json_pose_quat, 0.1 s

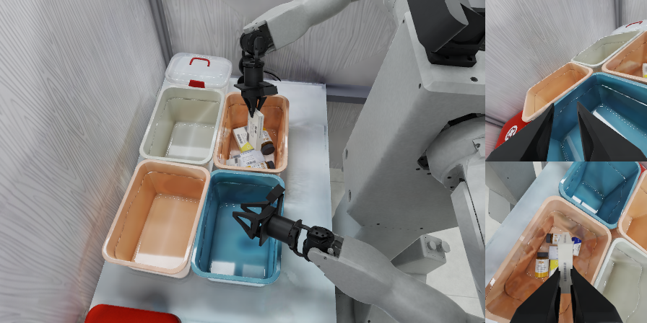R 389 -241 243, -8 51 -85, 86 47 20, 12. L 394 89 243, 90 -39 -19, -44 -78 -44, 37. Camera 351 451 1030, 6 -54 -84, -99 -11 0
{"right": {"position": [0.389, -0.241, 0.243], "rotation": [0.167, -0.467, -0.842, -0.213], "gripper": 0.012}, "left": {"position": [0.394, 0.089, 0.243], "rotation": [0.016, -0.699, 0.329, -0.635], "gripper": 0.037}}

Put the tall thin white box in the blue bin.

{"right": {"position": [0.395, -0.221, 0.253], "rotation": [0.179, -0.444, -0.836, -0.268], "gripper": 0.009}, "left": {"position": [0.392, 0.065, 0.249], "rotation": [0.025, -0.690, 0.383, -0.614], "gripper": 0.035}}
